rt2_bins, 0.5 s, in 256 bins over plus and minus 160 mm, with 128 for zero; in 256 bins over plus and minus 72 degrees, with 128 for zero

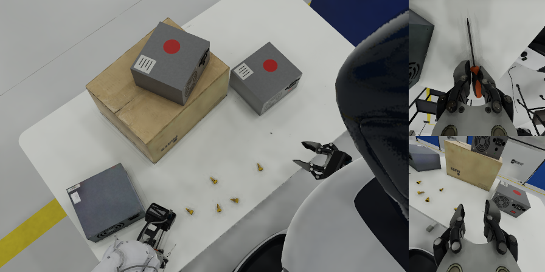R 227 -175 118, 94 34 -8, 34 -90 26, 41. L 292 266 21, 8 -19 -98, -92 -39 0, 17. Camera 145 224 1082, 27 -23 -93, -66 -76 0

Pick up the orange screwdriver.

0 127 138 127 128 128 128 160 131 91 156 125 130 149 255
